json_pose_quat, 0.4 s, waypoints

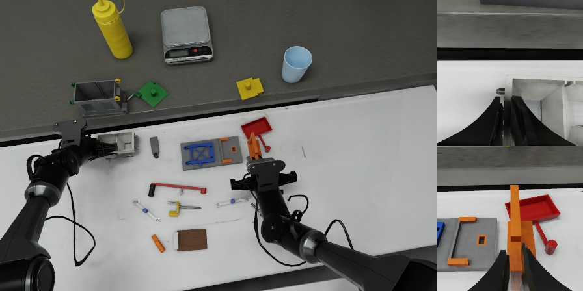R 391 -134 90, 86 -1 -51, -1 -100 0, 8. L 517 301 59, 57 -2 -82, -3 -100 0, 5. Camera 161 1 794, 38 -5 -92, -14 -99 0
{"right": {"position": [0.391, -0.134, 0.090], "rotation": [0.002, 0.870, -0.005, 0.493], "gripper": 0.008}, "left": {"position": [0.517, 0.301, 0.059], "rotation": [0.005, 0.953, -0.012, 0.301], "gripper": 0.005}}

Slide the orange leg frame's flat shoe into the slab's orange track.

{"right": {"position": [0.390, -0.133, 0.090], "gripper": 0.000}, "left": {"position": [0.473, 0.188, 0.149], "rotation": [0.005, 0.954, -0.013, 0.298], "gripper": 0.000}}
